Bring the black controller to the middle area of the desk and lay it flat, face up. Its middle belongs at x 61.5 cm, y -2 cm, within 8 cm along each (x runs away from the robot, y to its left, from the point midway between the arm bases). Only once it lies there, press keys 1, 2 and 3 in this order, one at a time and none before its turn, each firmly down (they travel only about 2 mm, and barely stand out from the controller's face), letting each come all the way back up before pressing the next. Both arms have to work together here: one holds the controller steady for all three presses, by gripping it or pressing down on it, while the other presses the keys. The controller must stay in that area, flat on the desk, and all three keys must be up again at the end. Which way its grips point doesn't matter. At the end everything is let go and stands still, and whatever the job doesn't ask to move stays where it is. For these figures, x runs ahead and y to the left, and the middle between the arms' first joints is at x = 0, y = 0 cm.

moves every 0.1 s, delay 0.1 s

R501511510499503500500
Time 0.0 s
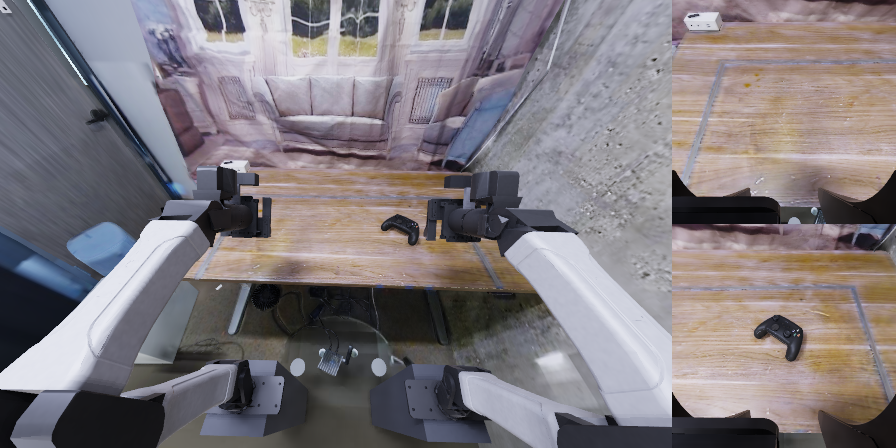C546 R571604343502567574600500498074 L444606346500569573600501499074

R503523519499506500500
R504532525498509501500
R503544529495510501500
R503551528493511502500
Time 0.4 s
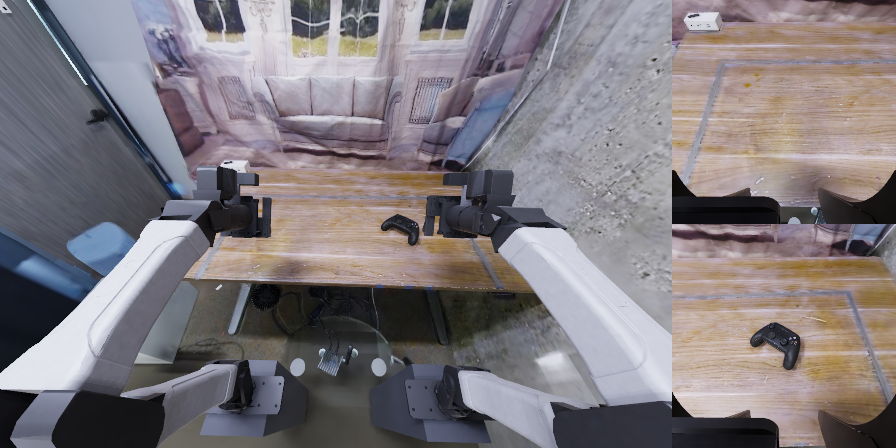C546 R573607350505565575600500493074 L444606346500569573600501499074

R503551526493511501500
R503550525494512501500
R503548524495512501500
R503547523495512501500
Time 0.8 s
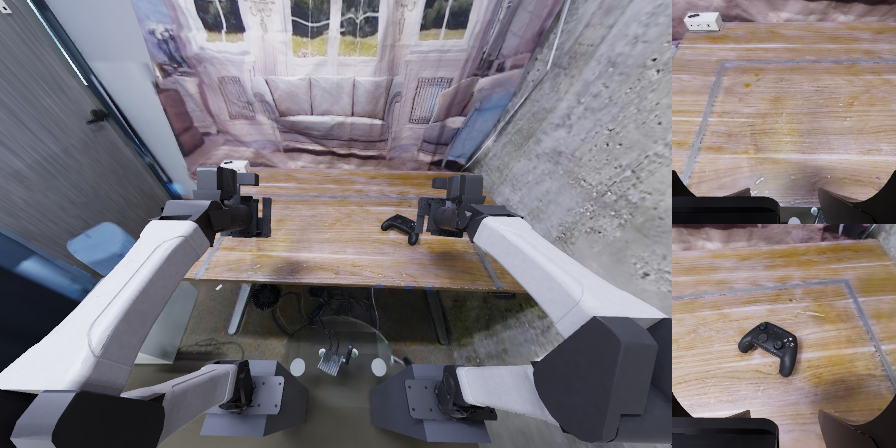C546 R573618359512568572599500484074 L444606346500569573600501499074

R502539515496509501500
R502534511496508501500
R501529510497507501500
R500530510496507501500
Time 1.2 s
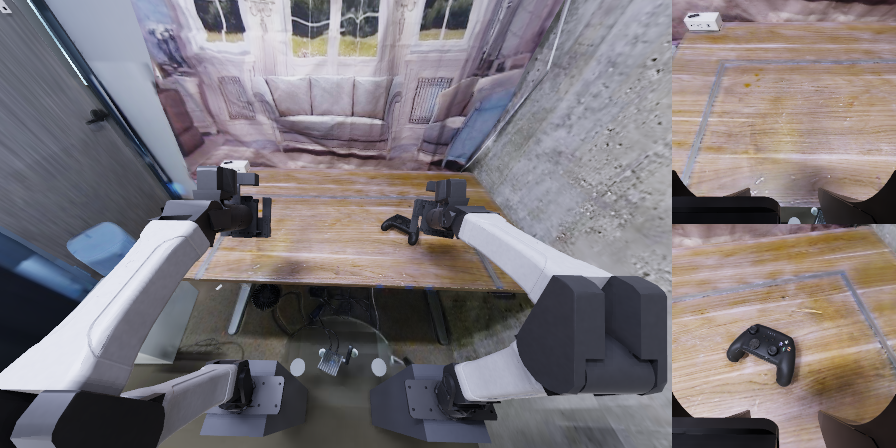C546 R575625365517569571597501477074 L444606346500569573600501499074

R499531508495506500500
R499526507496505500500
R499520507497504500500
R499518507498504500500
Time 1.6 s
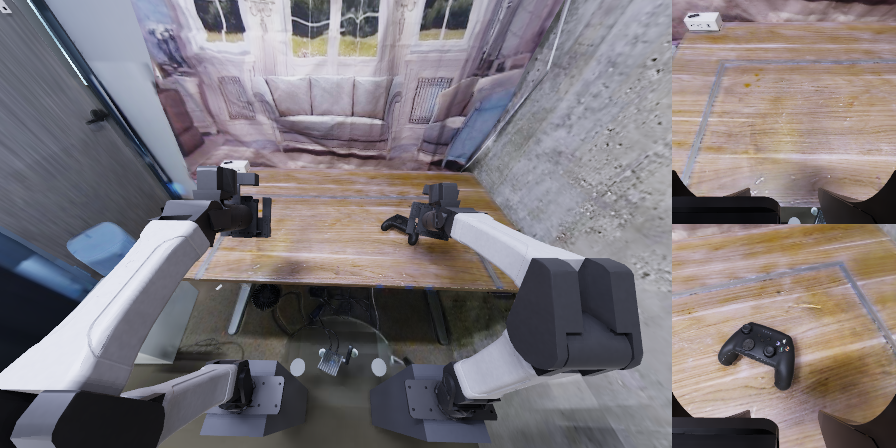C546 R575631367520571568596500473074 L444606346500569573600501499074

R499517507498504501500
R499517507498504501500
R499516506498503501500
R499514505498503500500
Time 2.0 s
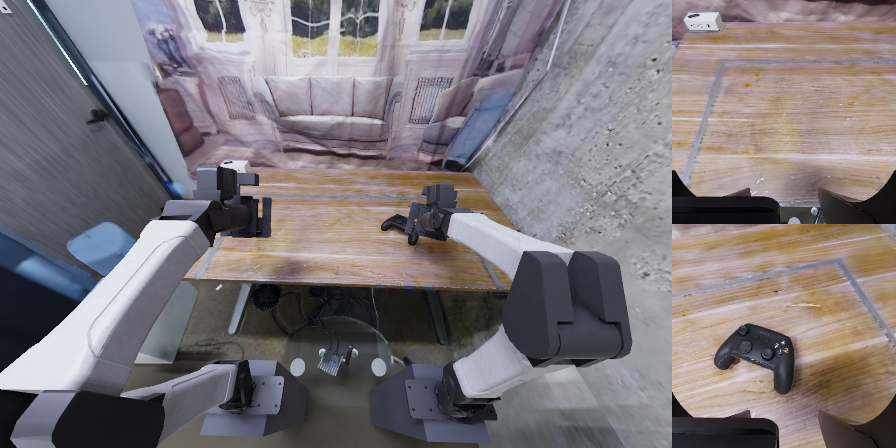C546 R575633369520571567596500471074 L444606346500569573600501499074

R498512503497502500500
R498511502497502500500
R498511501497502500500
R498513499497502500500
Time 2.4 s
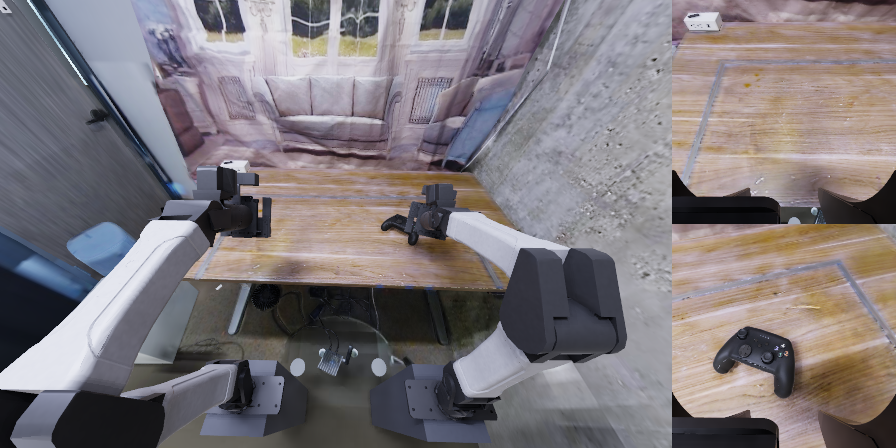C546 R576633370521570568595501470074 L444606346500569573600501499074

R498513499497501500500
R497514498496501500500
R497514498496501500500
R497514498496501500500
R497514498496501500500
R497514498496501500500
R498512498497501500500
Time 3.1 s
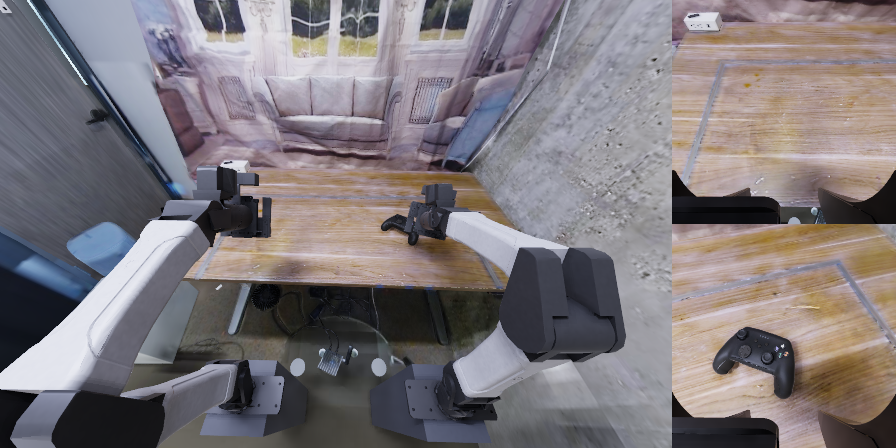C546 R575634370521571567595500470074 L444606346500569573600501499074

R499508498
R500504498
R501503498
R500503498
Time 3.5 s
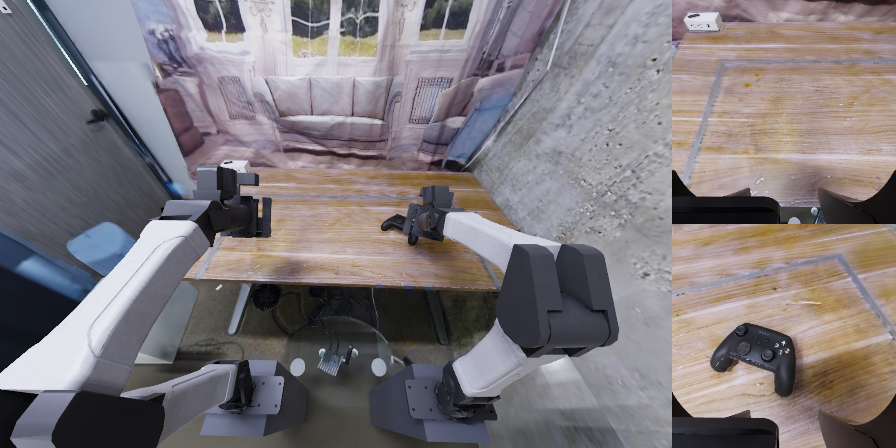C546 R575636370522572566595500469074 L444606346500569573600501499074

R500503498
R500503498
R500503498
R500503498
R500503498
R500503499
R500503498
R500503498
R500502499
R502514506
R505526514
R506534519
R508532519
R508522519
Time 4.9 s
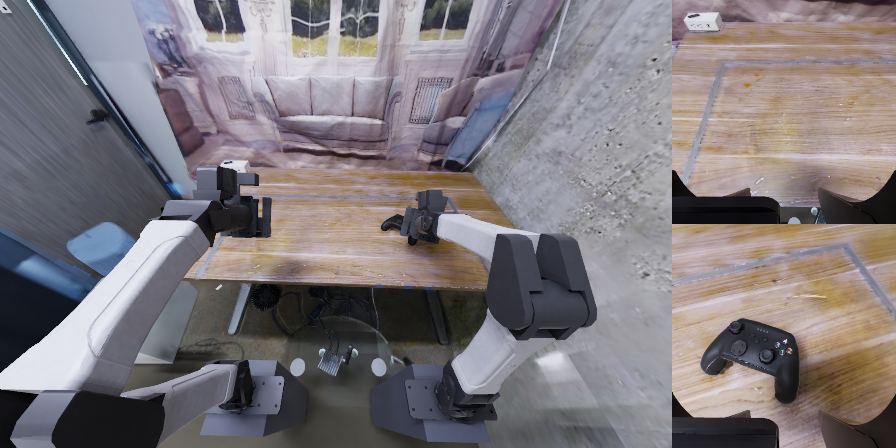C546 R575646373522574563595498469074 L444606346500569573600501499074

R506508516503499500500
R507504515504499500500
R508502515504499500500
R508503515503498500500
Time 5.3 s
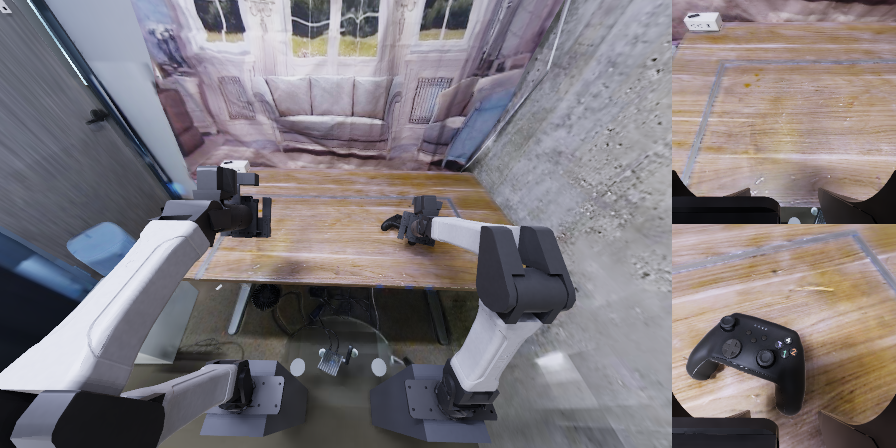C546 R575651376522574564595499468074 L444606346500569573600501499074

R507504514
R506503513502498500500
R505502512503498500500
R506502512503498500500
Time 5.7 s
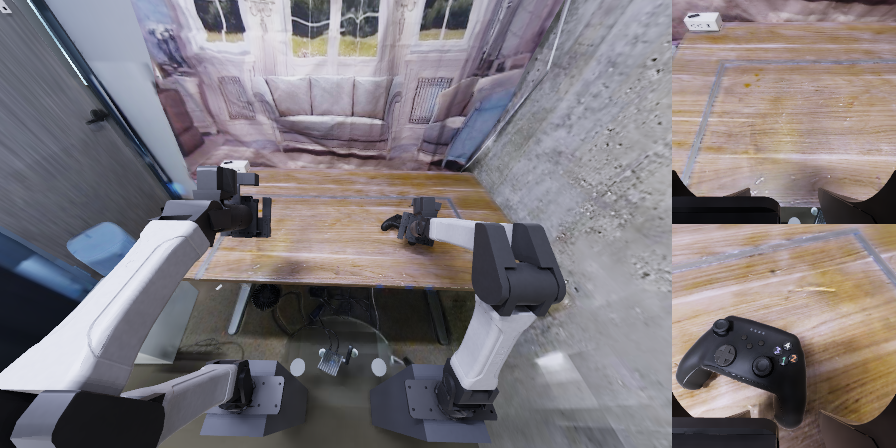C546 R576654378523574564595499468074 L444606346500569573600501499074

R506502512502498501500
R506501510
R505498508
R504496506502498500500
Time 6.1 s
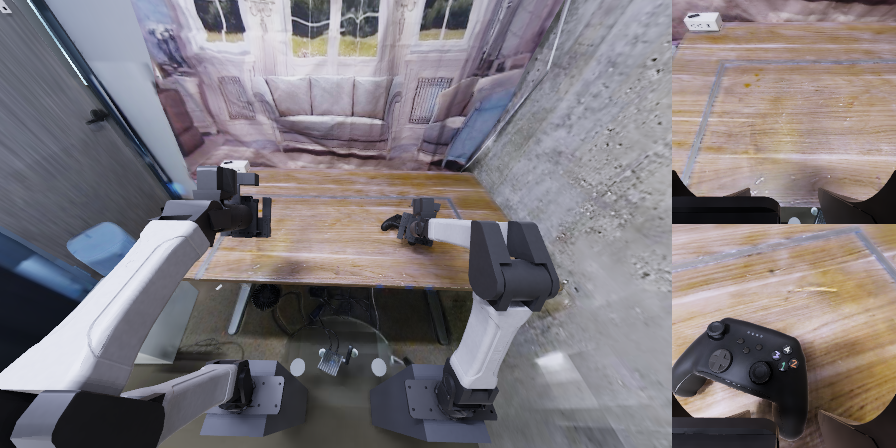C546 R577655379523573564594499467074 L444606346500569573600501499074

R503495506502497500500
R504495506502497500500
R504496505501497500500
R503496505
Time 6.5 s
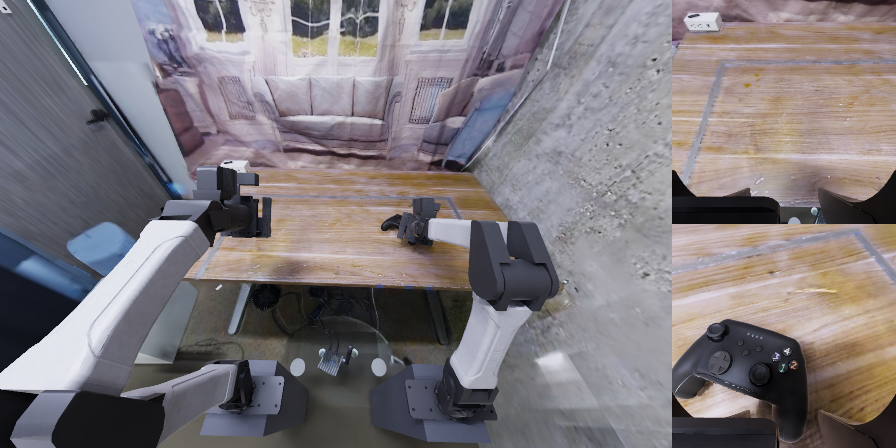C546 R577655380523573564595499468074 L444606346500569573600501499074

R503496505
R503496505
R503496505
R504496505
R503497504
R503497504
R502499503
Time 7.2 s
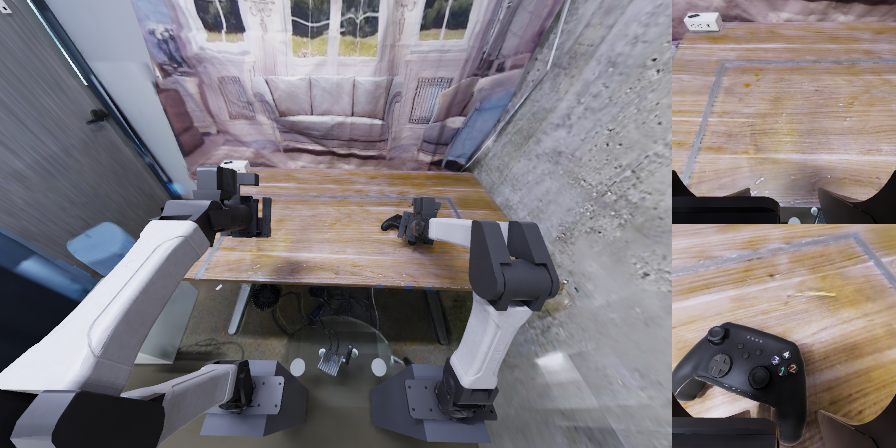C546 R577655380523572565595498468074 L444606346500569573600501499074

R501499503
R501499502
R501499502
R501499503
R501499503
R501499503
R501499502
R501499502
R501499502
R501499502
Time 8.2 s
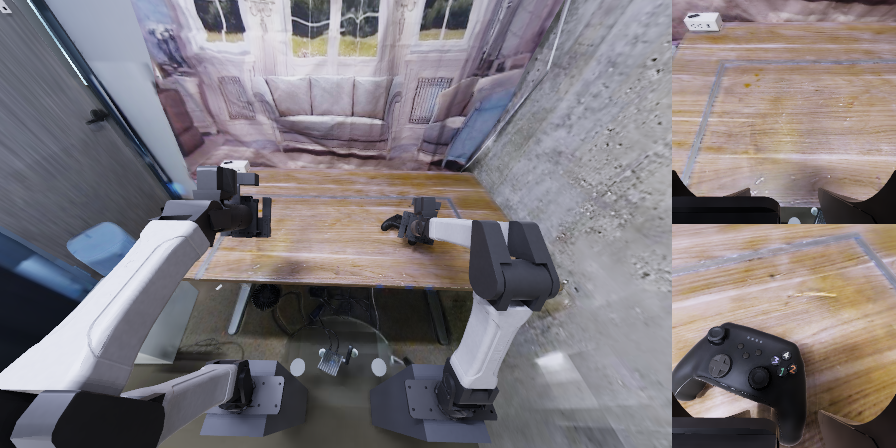C546 R578654380523573565595498468074 L444606346500569573600501499074

R501499502
R501499502501499501460
R501499502501499501460
R501499502501499501460
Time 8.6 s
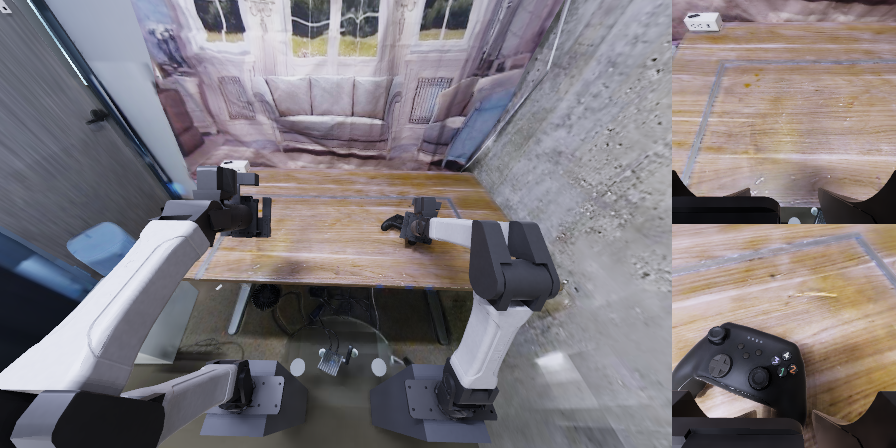C546 R578654380522573565595499469042 L444606346500569573600501499074

R500499502500499501460
R500499502501499501460
R500499502501500501460
R498484501
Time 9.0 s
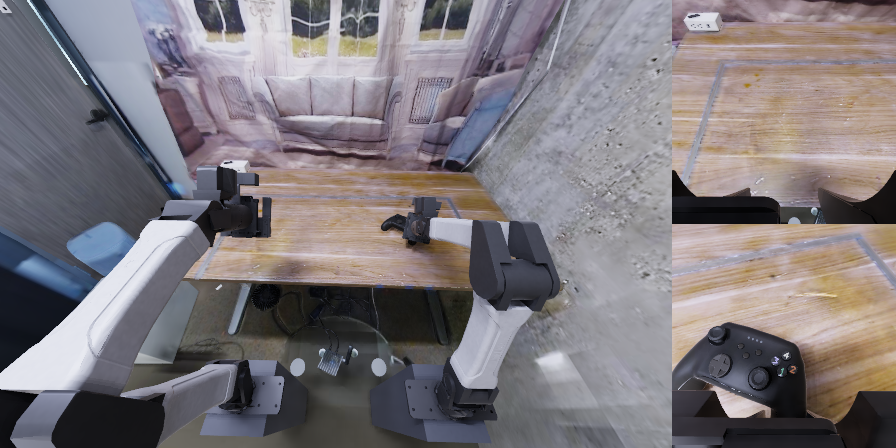C546 R578654380522573565595498469041 L444606346500569573600501499074

R496470501
R495460501
R487450503 L509506510500505500500
R480441506504499500490 L518512521501510500500
R476437508507499501490 L521515526501512499500
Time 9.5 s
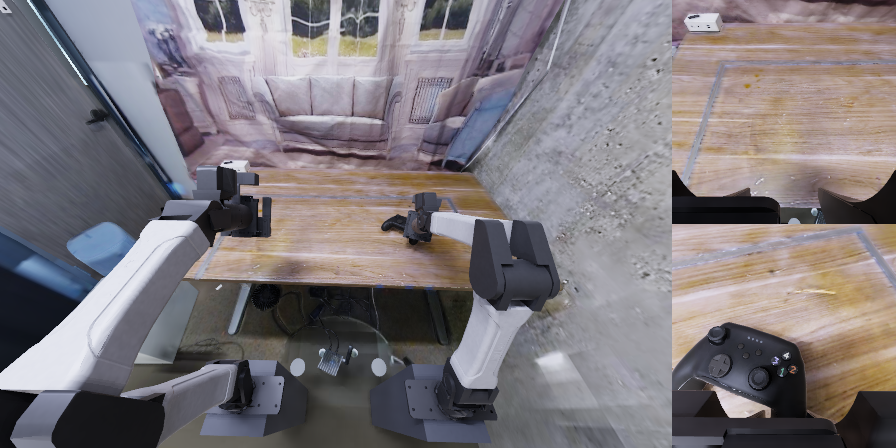C546 R577651379522577560595496470041 L444606348501568574600501497074

R465443511509499501490 L527521531500516499500
R460452511509501501490 L529521532500517499500
R461461510508502500490 L528519531501517500500
R459468511508503500490 L530518532501518499500
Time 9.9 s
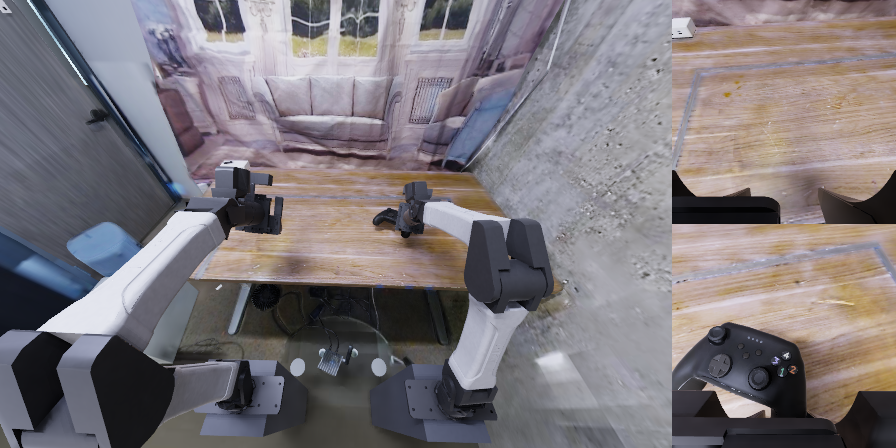C546 R562642382518576562597497476041 L452613357514569571598500482074

R460475512508504500490 L530516532502518499500
R464481512507505500490 L529515531502517499500
R463488513505505500490 L530517531502518499500
R462491512504504500490 L531519531502518499500
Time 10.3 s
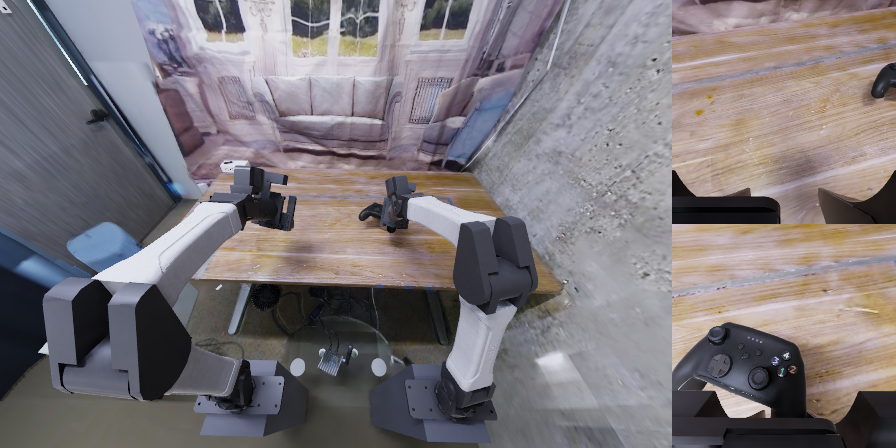C546 R551640384517575564597497478041 L459616365524568570595499469074

R464490512505504500490 L530519530502518499500
R463489512506504501490 L530520530501518499500
R461489513506504501490 L531521530501519500500
R464489513506505501490 L530520528501518500500
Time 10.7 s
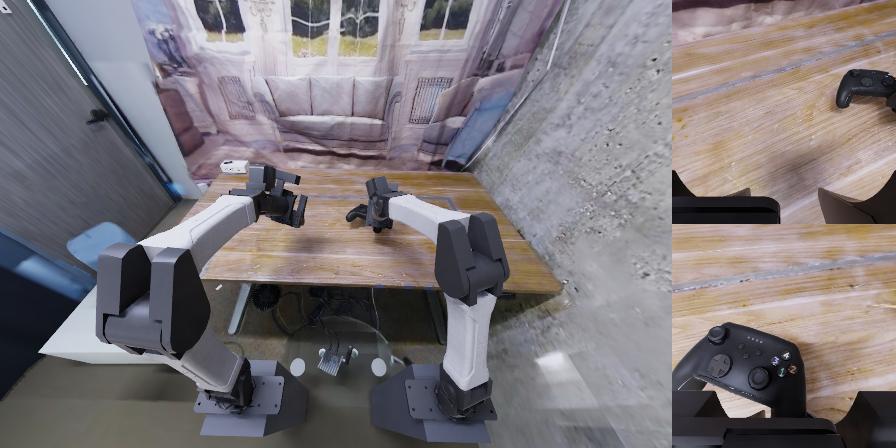C546 R538643386516576563598497480041 L466621375535566566589498455074

R467496512506505501490 L531522527501518499500
R470504510506505500490 L532524527500519499500
R477506509506505500490 L529524525500518499500
R484508509506505500490 L530525526500518500500
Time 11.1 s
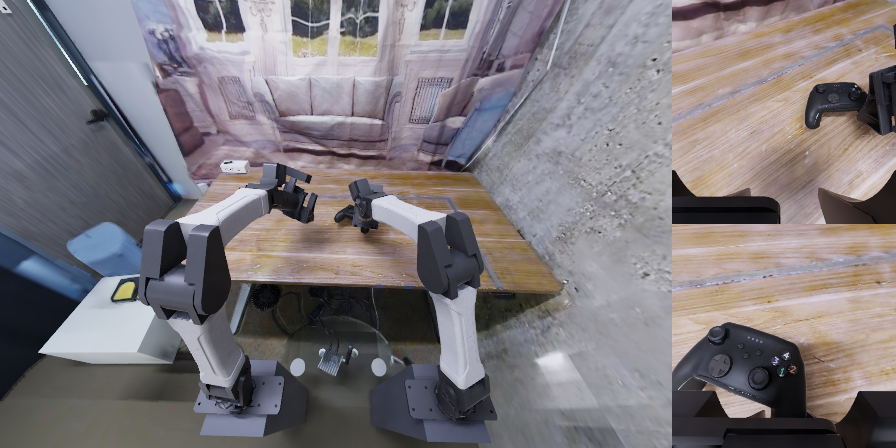C546 R527648387516576562598496480041 L474625385546564561581499441074

R488505511507505501490 L530526523500518500500
R491500514509506502490 L529526521499517500500
R493495514510505502490 L521524509497513500500
R493496512509504502490 L518525504496512500500
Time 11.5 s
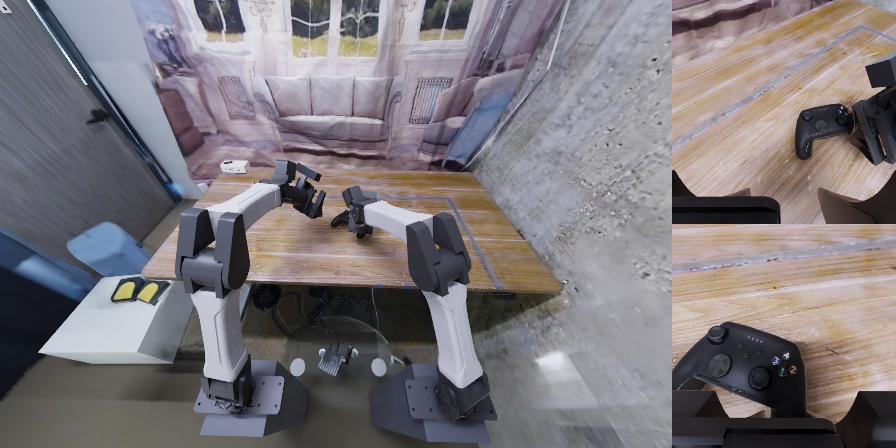C546 R525653387517577562598496479041 L482628395554561557572501431074

R493497510508504501490 L515525502495511500500
R493498509507504501490 L515526503494510501500
R493499507506504501490 L514529499492509501500
R494499506506503501490 L513530495491508501500
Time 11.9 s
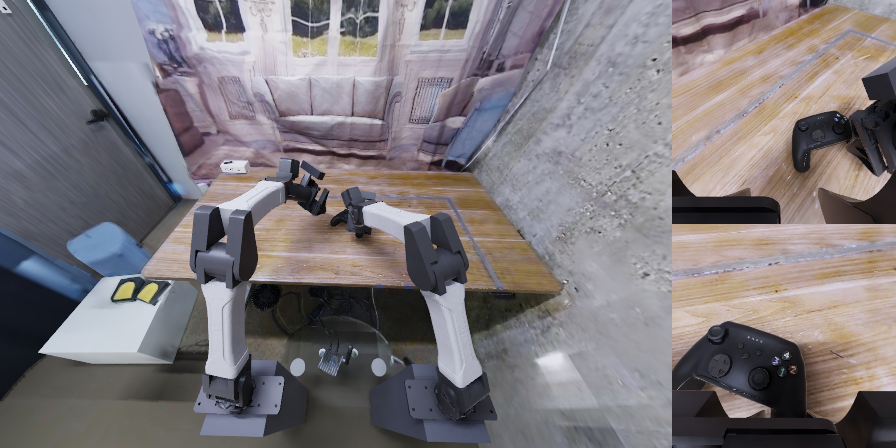C546 R524654389517575564598497478041 L485629400559559555567503426074

R495500505505503500490 L512530493491507501500
R496501505505503500490 L510529492491507502500
R495501504504503500490 L510529493492507502500
R496502503504502500490 L510529493492507502500
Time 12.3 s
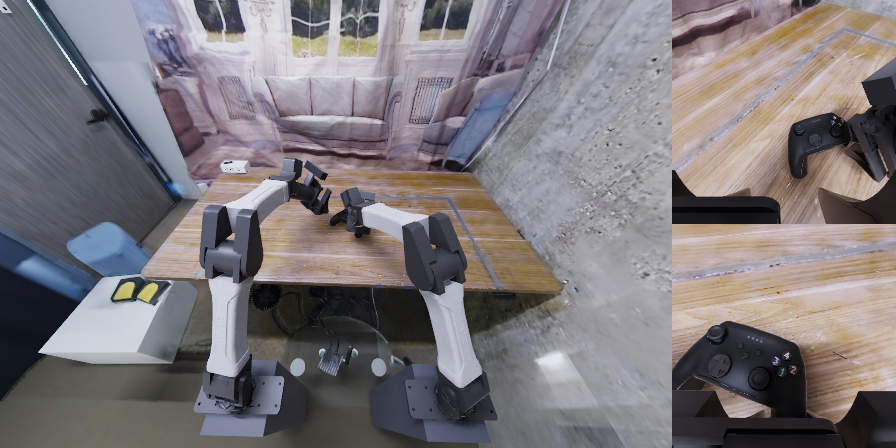C546 R524655389516574565597498478041 L487630402561559552563504422074

R496501502504502500490 L509528492491506501500
R497501502503502499490 L507528490491504501500
R497501502503502499490 L505527488491503501500
R497501502504502499490 L504526487491503502500
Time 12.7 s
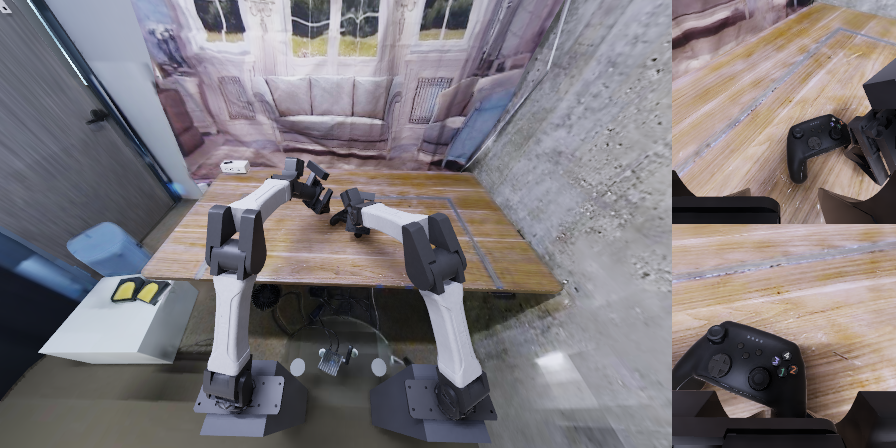C546 R524655389516574565597498478041 L488631403563559551561503421074

R497501502503502499490 L504526487491503502500
R497501502503502500490 L504526487491503502500
R497501502503502499490 L504525488491503501500
R497501502503502499490 L504525489492502501500
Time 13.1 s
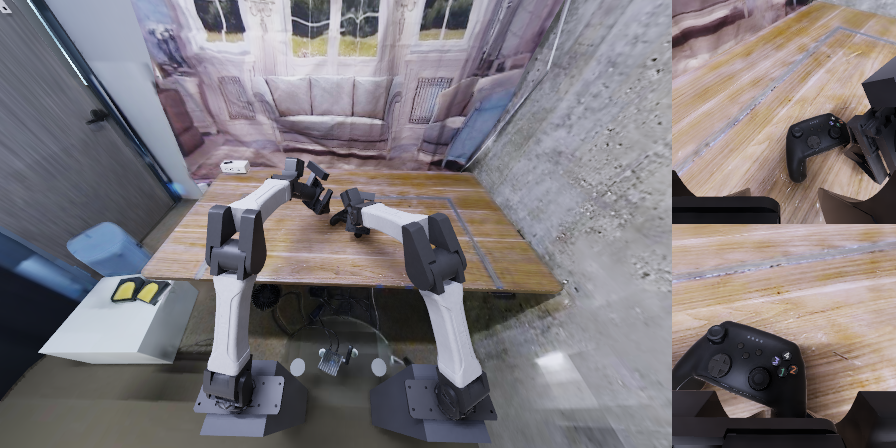C546 R524655389516574565597498478041 L488631402563560550561503421074

R497501502503502500490 L504522490493502501500
R497501502503502500490 L503519491494502501500
R497501502503502499490 L502518491494502501500
R497501502503502499490 L502518491494501501500
R497501502503502500490 L502518492494501501500
R497501502503502500490 L502518492494501501500
R497501502503502499490 L502518492494501501500
R497501502503502499490 L501518492494501501500
R497501502503502500490 L502518492494501501500
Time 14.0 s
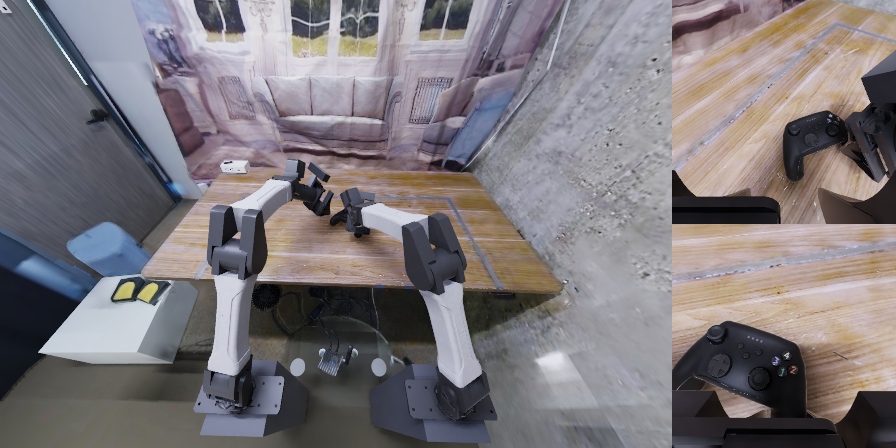C546 R524655390516574565597498478041 L489633402563561549560502420074

R497501502503502500490 L502517492494501501500
R497501502503502499490 L501515493495501501500
R497501502503502499490 L501513494495501501500
R497501502503502500490 L501512495496501500500
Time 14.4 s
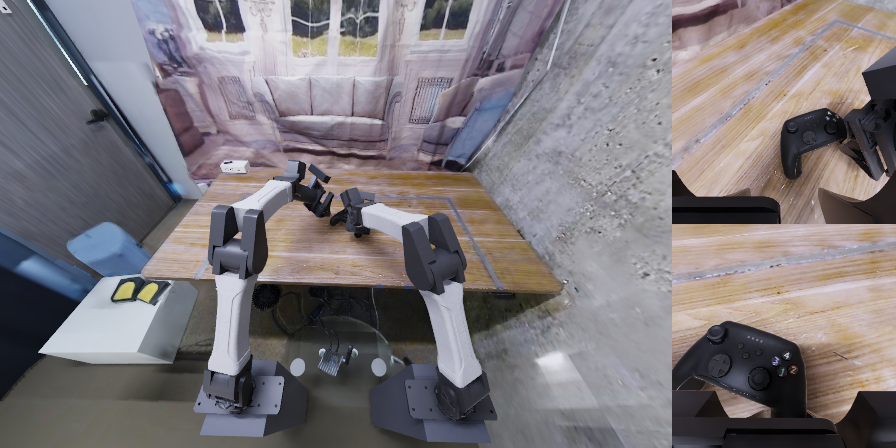C546 R524655390516574565597498478041 L489634401563562548560500420074

R497501502503502500490 L501512495496501500500
R497501502503502499490 L501511495497501500500
R497501502503502499490 L501511496497501500500
R497501502503502500490 L500511496497501501500
R497501502503502500490 L500511496497501501500
R497500502503502499490 L500511496497501501500
R497499502503502499490 L500511496497501500500
R497497502503502499534 L501511496497500500500
R497496502503502499534 L501510496497500500500
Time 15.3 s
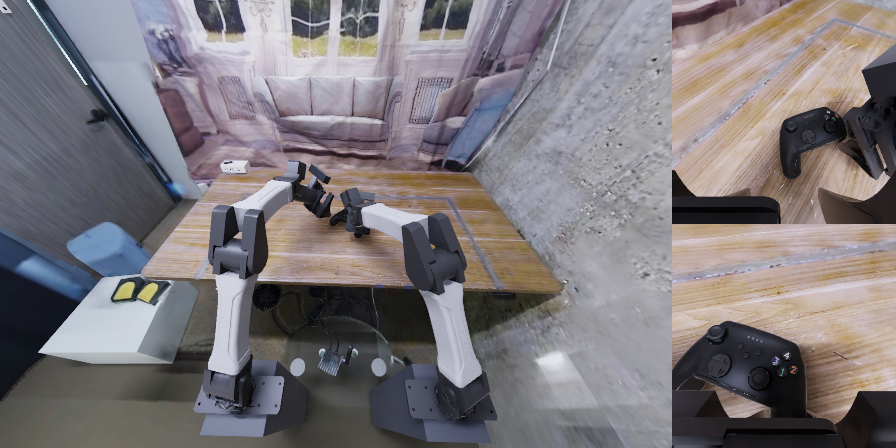C546 R524655390517574565597498478041 L489635401563562547560500420074

R497494502503502499533 L500510496497500500500
R497493501503502499512 L500510496497500500500
R497491501503502499500 L501510496497500500500
R497490500503502499500 L500510496497500500500
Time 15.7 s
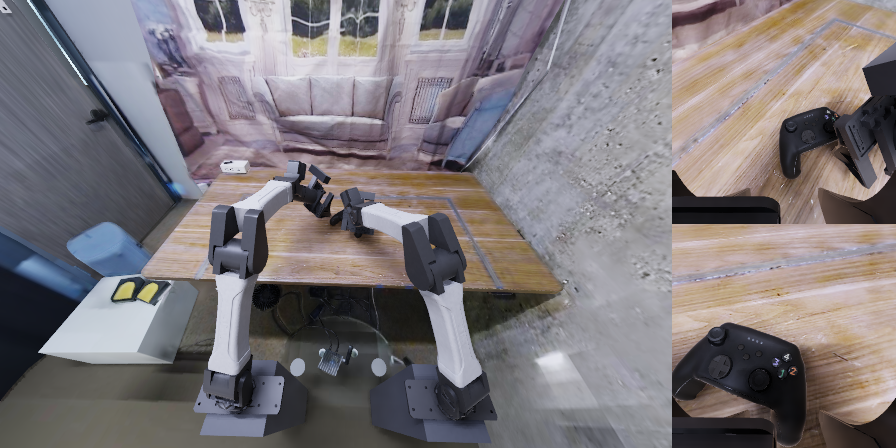C546 R524654390517574565597498477074 L489635401563562547560500420074

R495478491502501499500 L500510496497500500500
R494468481501501500500 L500510496497500500500
R494463477 L500510496497500500500
R497455474501494501500 L500510496497500500500
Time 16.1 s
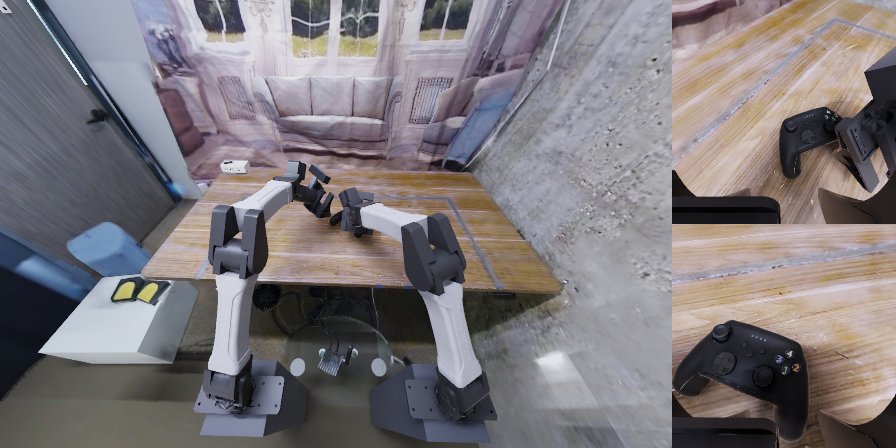C546 R521650388516574566598498479074 L489635401563562547560500420074

R501453474502488501500 L500510496497500500500
R505464477501482500500 L500509496497500500500
R504474483501477500500 L500508496
R502482490502474501500 L500505497
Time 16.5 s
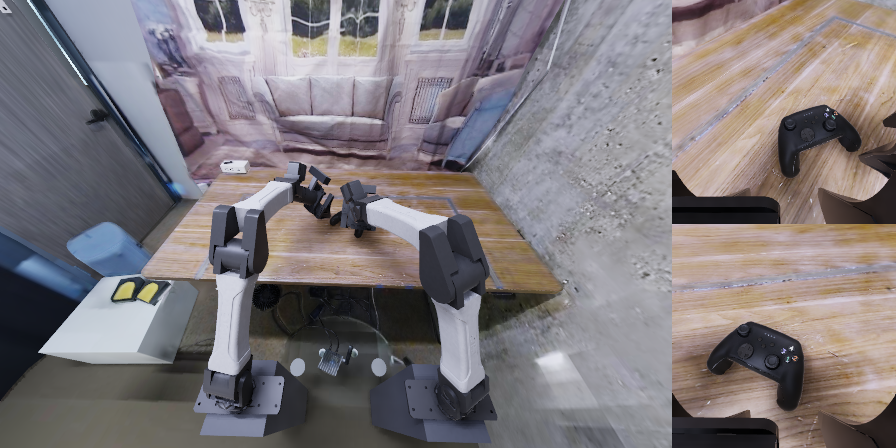C546 R521640383507572569600499491074 L489636400563563546559499420074

R504485495503473501500 L500502498
R504484498504472502500
R501480499505471503500
R498478499506471503500 L509512503
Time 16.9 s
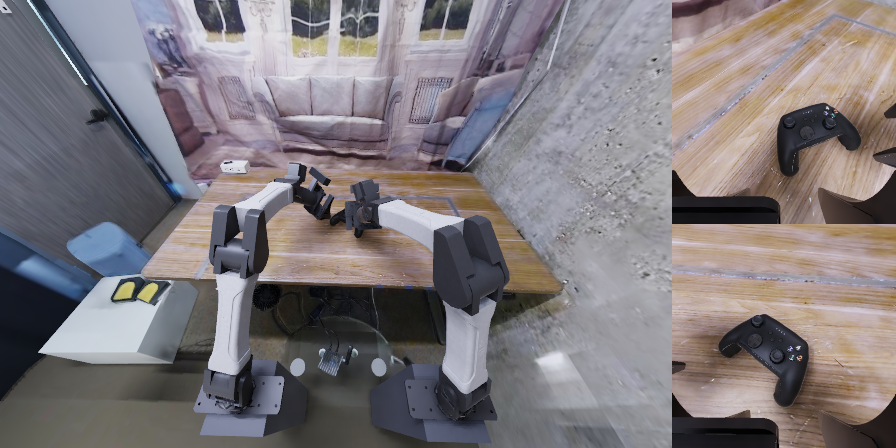C546 R524640383490573567599500515074 L489637400563563545559499420074

R498478498506471503500 L517523508
R498480497506471503500 L524532512
R498483495506472503500 L525529517
R498485494505478502500 L519512521505497500500
